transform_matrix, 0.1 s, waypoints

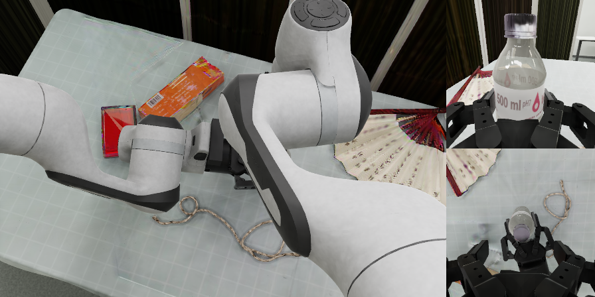R 536 -7 294, 0 0 -100, -100 0 0, 85. L 537 -9 147, 27 -95 -17, -96 -27 0, 55. Camera 160 -18 1028, 38 13 -91, 33 -94 0
right matrix: 0.002 -1.000 0.002 0.536 -1.000 -0.002 0.001 -0.007 -0.001 -0.002 -1.000 0.294; gripper: 0.085
left matrix: 0.048 -0.963 0.266 0.537 -0.160 -0.271 -0.949 -0.009 0.986 0.003 -0.167 0.147; gripper: 0.055

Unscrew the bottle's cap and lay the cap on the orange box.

right matrix: 0.000 -1.000 0.006 0.536 -1.000 0.000 -0.002 -0.007 0.002 -0.006 -1.000 0.286; gripper: 0.054
left matrix: 0.044 -0.963 0.266 0.537 -0.158 -0.269 -0.950 -0.009 0.986 -0.001 -0.164 0.147; gripper: 0.016
